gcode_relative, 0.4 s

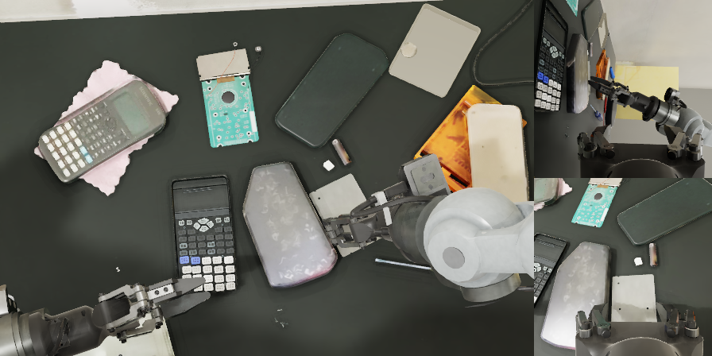R 391 -123 17, 33 31 -89, 40 -90 -17, 71. L 279 66 137, 27 -96 -1, 4 0 100, 78. Camera 115 -1 1092, 29 -2 -96, -5 -100 0

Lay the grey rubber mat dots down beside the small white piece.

T1 G91 G1 X-1.1 Y-2.1 Z10.7 A0.0 B0.0 C0.0 S69.4
T2 G91 G1 X0.0 Y0.0 Z0.0 A0.0 B0.0 C0.0 S77.7
